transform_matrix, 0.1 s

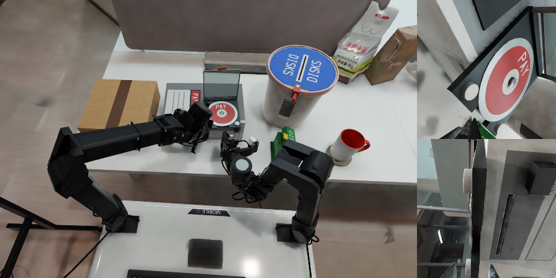R 307 -45 126, 96 27 -4, -4 -2 -100, 20. L 316 19 164, 65 -29 -70, 65 -28 71, 0. Camera -186 -9 864, 54 3 -84, 6 -100 1
right matrix: 0.271 -0.036 0.962 0.307 -0.963 -0.016 0.270 -0.045 0.006 -0.999 -0.039 0.126; gripper: 0.020
left matrix: 0.400 0.647 0.650 0.316 0.917 -0.279 -0.286 0.019 -0.004 0.710 -0.704 0.164; gripper: 0.000

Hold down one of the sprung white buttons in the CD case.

right matrix: 0.278 -0.020 0.960 0.306 -0.961 0.001 0.278 -0.046 -0.007 -1.000 -0.019 0.132; gripper: 0.019
left matrix: 0.389 0.642 0.660 0.318 0.921 -0.267 -0.283 0.019 -0.005 0.718 -0.696 0.166
